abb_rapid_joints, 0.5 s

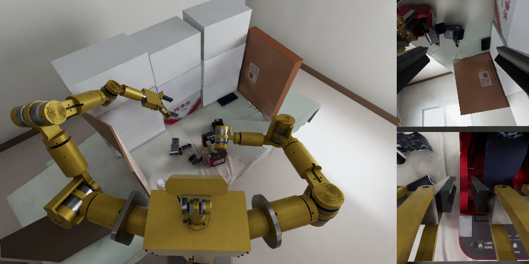R joints -13 87 6 -77 50 83 68, 464 -40 82, 43 17 -89, 36 -93 0, 22. L joints -69 74 94 -100 -32 -37 93, 562 139 382, 35 -56 -75, 92 35 17, 90. Camera -193 -15 1255, 56 2 -83, 2 -100 -1
T_ROB_R: MoveAbsJ [-13.0,87.3,5.9,-76.8,50.4,82.5,67.9], vmax, fine, tool0;
T_ROB_R: g_MoveTo 22.4;
T_ROB_L: MoveAbsJ [-69.0,73.7,94.1,-99.9,-32.0,-36.8,92.9], vmax, fine, tool0;
T_ROB_L: g_MoveTo 90.3;

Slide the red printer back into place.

T_ROB_R: MoveAbsJ [-13.0,90.0,7.5,-69.6,48.3,85.7,74.4], vmax, fine, tool0;
T_ROB_R: g_MoveTo 0.0;
T_ROB_L: g_MoveTo 91.0;
